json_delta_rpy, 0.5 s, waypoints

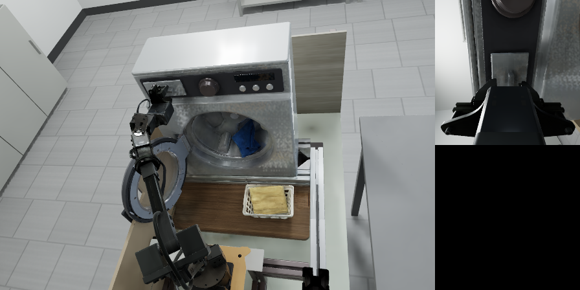R 317 102 434, 99 1 -17, -17 -3 -99, 27. Camera -199 -253 927, 57 30 -77, 19 -95 -24

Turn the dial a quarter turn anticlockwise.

{"arm": {"position": {"x": -14.9, "y": -74.2, "z": -1.1}, "rotation": {"roll": 0.6, "pitch": 0.0, "yaw": -2.3}, "grip": 0.84}}
